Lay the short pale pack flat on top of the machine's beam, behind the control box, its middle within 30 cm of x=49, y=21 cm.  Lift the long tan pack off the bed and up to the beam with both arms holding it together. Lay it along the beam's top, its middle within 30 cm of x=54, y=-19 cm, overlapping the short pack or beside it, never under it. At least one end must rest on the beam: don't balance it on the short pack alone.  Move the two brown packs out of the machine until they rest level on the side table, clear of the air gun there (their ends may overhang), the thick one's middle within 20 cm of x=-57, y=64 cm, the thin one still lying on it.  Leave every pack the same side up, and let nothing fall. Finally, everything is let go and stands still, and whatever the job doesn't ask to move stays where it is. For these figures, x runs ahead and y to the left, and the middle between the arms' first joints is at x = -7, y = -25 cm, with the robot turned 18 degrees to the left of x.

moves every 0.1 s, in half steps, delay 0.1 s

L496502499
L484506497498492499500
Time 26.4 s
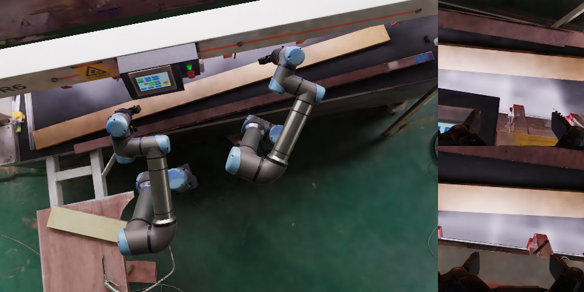C581 R561829412483588544407500464087 L387826341480587545408499460088

L466512495497484497500
L444520490496474494500
L425524483496468492500
L408532473496460492500
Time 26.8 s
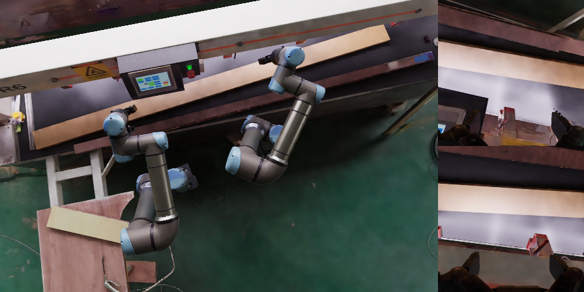C581 R561829412483588544407500464087 L380829340477588541413500451088

L392538463495454490500
L376548448495448490500
L365554431496442488500
L357562411496436488500
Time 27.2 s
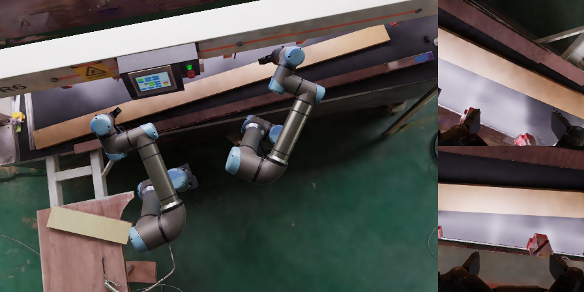C581 R561829412483588544407500464087 L363835334473591532428503431088

L354570389495432484500
L353576366497430484500
L357580342498426482500
L367586320499424485500
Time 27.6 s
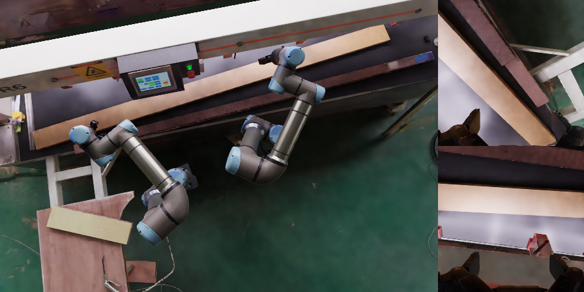C581 R561829412483588544407500464087 L337847315471594517463506407088

L381592297499422483500
L400596278501422484500
L424602263504422482500
L447602256503422484500
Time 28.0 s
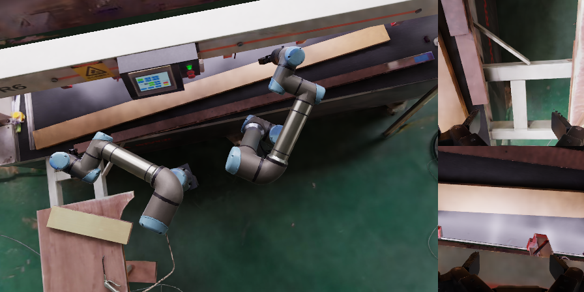C581 R561829412483588544407500464087 L313866274477597502517506402088

L473602250505422485500
L497604252505424485500
L523600258506428487500
L543598272506432487500
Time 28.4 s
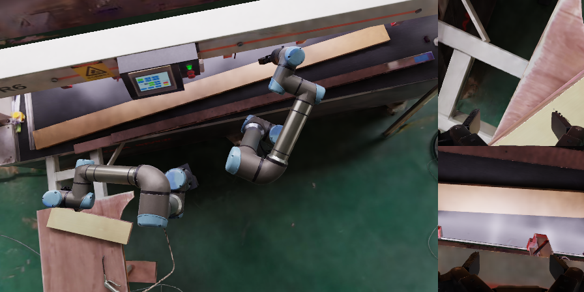C581 R561829412483588544407500464087 L308884229487599496562505421088

L562592287506436489500
L574588307508440490500
L579580330507446492500
L580572356507452492500
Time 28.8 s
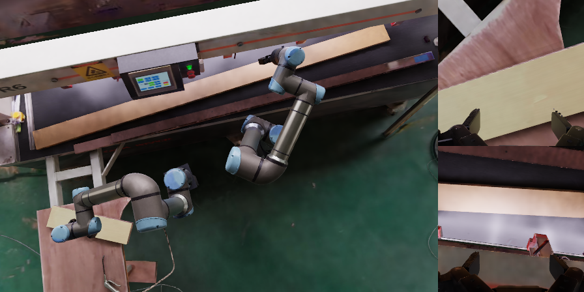C581 R561829412483588544407500464087 L320901191495600497588503452088

L574560381504460493500
L565548408504468495500
L550536433503476497500
L531522460503486499500
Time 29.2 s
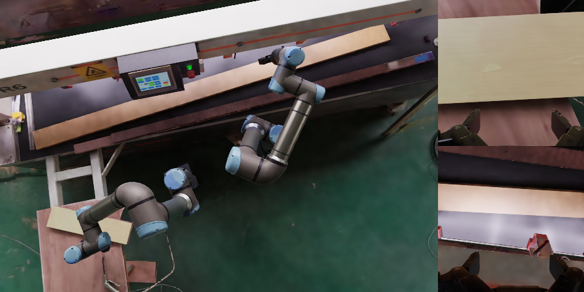C581 R561829412483588544407500464087 L333912170500600499597500474088

L512510483503494499500
L501504496
hold
hold
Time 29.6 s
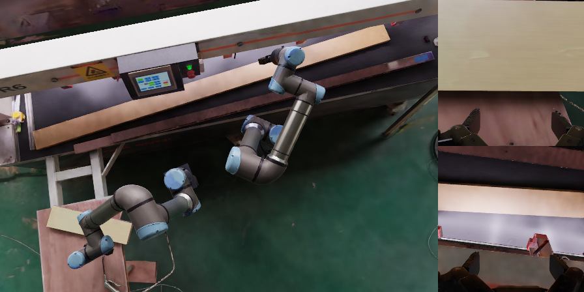C581 R561829412483588544407500464087 L335914167500600500598500479088

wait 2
L500512500
L502522501
L502522501
L503524503
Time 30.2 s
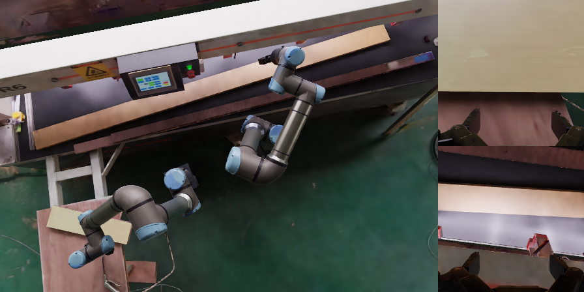C581 R561829412483588544407500464087 L335915167500600500598500479088

L503528503
L503524503
L501522504
L502524507
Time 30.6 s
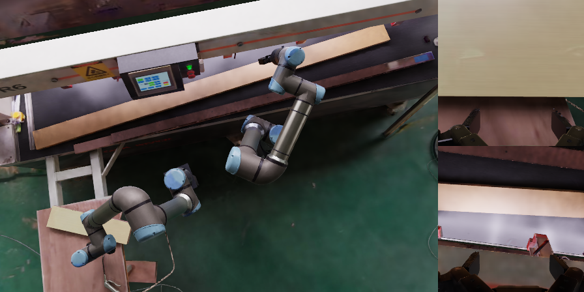C581 R561829412483588544407500464087 L336920167500600500598500479088

L502524507
L504518514
L505514523
L504510520
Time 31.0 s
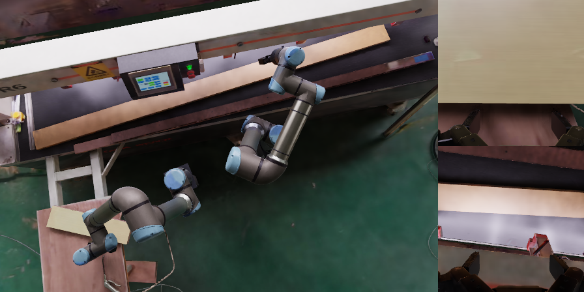C581 R561829412483588544407500464087 L336924168500600500598500479088

L506502521499496502500
L507498523499492502500
L513498532499490502500
L511496531500490500500
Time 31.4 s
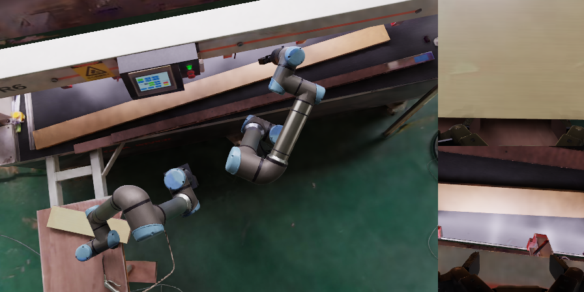C581 R561829412483588544407500464087 L338925172500600500598500481088

L511496531500488500500
L510496533500488500500
L507498522500492500500
L507498522500492500500
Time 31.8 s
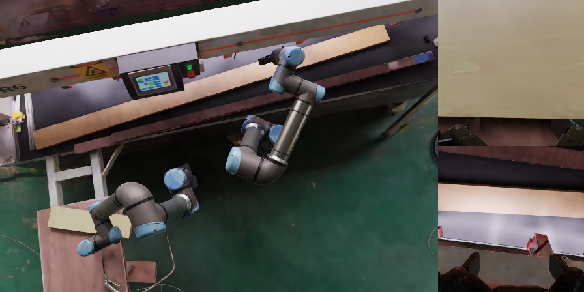C581 R561829412483588544407500464087 L340925178500600500599500489088

L507498523500492500500
L507498530500490500500
L507498530500490500500
L507498530500488500500
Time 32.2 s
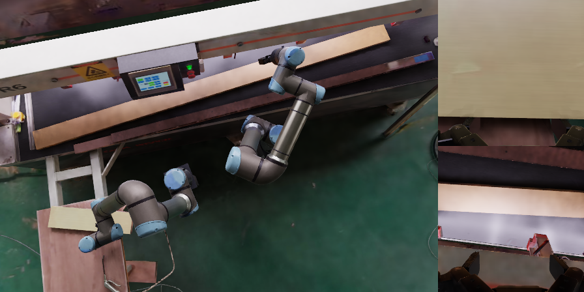C581 R561829412483588544407500464087 L341925182500600501600500494088

L508498532499488502500
L503496522499492502500
L505498523500494500500
L504498525500492500500
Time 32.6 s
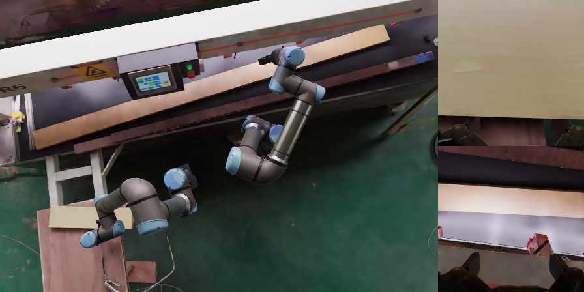C581 R561829412483588544407500464087 L342925187500600500600500500088

L507498530500490500500
L504498531500490500500
L504498531500490500500
L503498535500488500500
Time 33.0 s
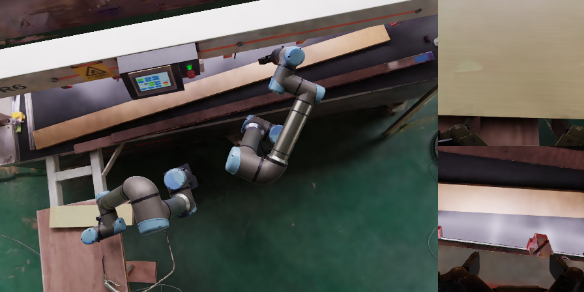C581 R561829412483588544407500464087 L343925192500600500600500506088

L503496522499492502500
L501498522500492500500
L502498524500492500500
L502498530500490500500
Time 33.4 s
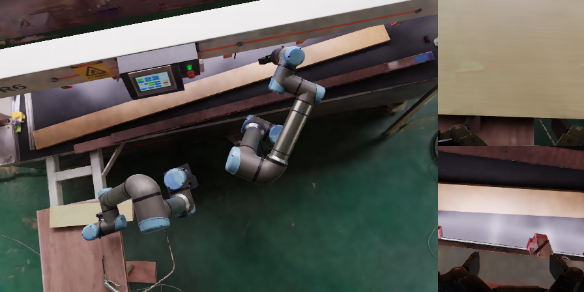C581 R561829412483588544407500464087 L344925196500600500599500512088

L501484515500498500500
L498472499500508500500
L488448492500518500500
L479434493499524502500
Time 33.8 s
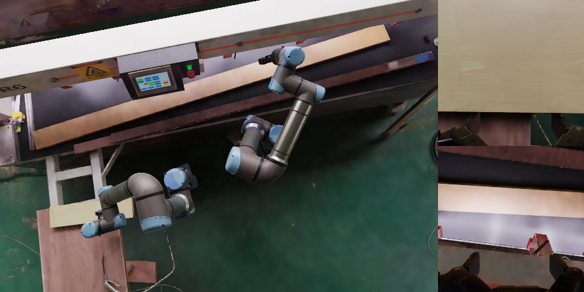C581 R561829412483588544407500464087 L344922199501600501599499511088

L455416495499532502500
L440408497500538500500
L422408499500542500500
L420412500500542500500
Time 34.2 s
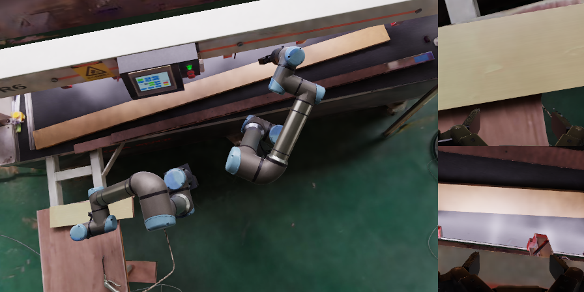C581 R561829412483588544407500464087 L336907197500600500600500491088

L413420502499542502500
L410422503500542500500
L406428504500542500500
L404430503500542500500
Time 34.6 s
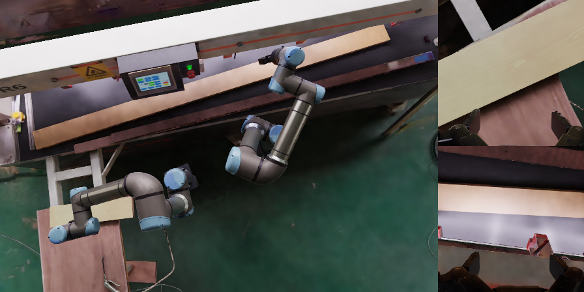C581 R561829412483588544407500464087 L320892197500600500594500465088

L438456502500526500500
L474480502500512500500
hold
hold
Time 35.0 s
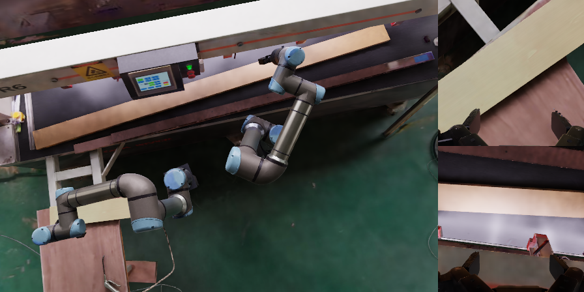C581 R561829412483588544407500464087 L310885198500600500588500452088

hold
L489500501500504500500
L462504500500514500500
L422512501500528500500
L385524503500542500500
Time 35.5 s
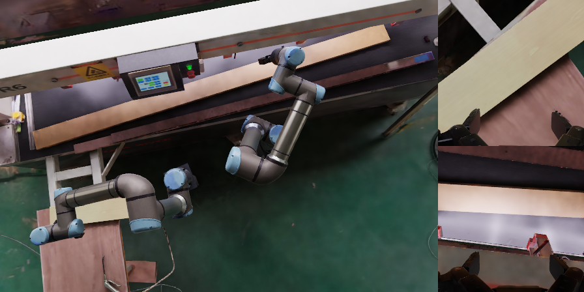C581 R561829412483588544407500464087 L306886198500600500585500447088

L356536506500554500500
L338550511500562500500
L332564515500566500500
L335576520500568500500
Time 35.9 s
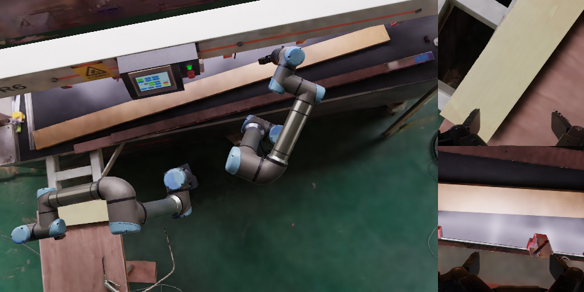C581 R561829412483588544407500464087 L280892199500600500562500422088

L346584524501566498500
L364586528499562497500
L388582525498552499500
L417568521500540500500
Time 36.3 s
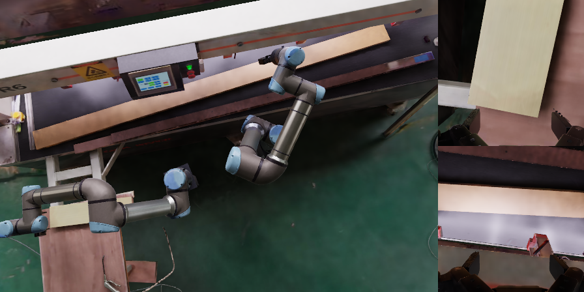C581 R561829412483588544407500464087 L253907203500600500526500404088

L449544512500524500500
L478520507500512500500
L497506503
hold
